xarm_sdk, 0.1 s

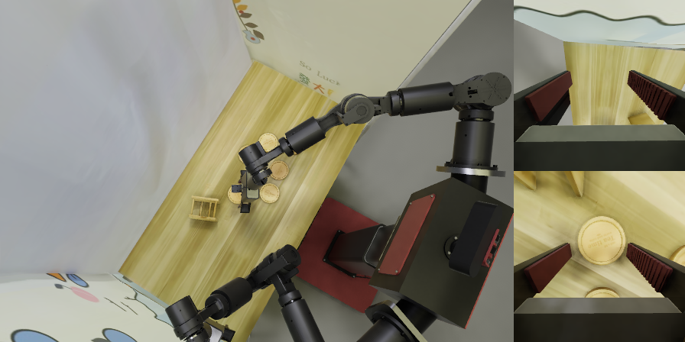R 508 79 10, 19 11 -98, 49 -87 -1, 86. L 369 486 192, 0 4 -100, 100 4 0, 86. Camera 340 247 1478, 11 -19 -98, -87 -49 0
right.set_servo_cartesian([507.7, 79.0, 9.6, -179.6, -12.7, 29.3])
right.set_gripper_position(850)
left.set_servo_cartesian([368.8, 485.6, 192.2, -179.9, -2.3, 92.3])
left.set_gripper_position(850)

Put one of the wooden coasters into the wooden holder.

right.set_servo_cartesian([506.5, 80.0, 8.2, -180.1, -12.9, 29.6])
left.set_servo_cartesian([371.0, 485.7, 194.2, -179.9, -2.3, 92.3])
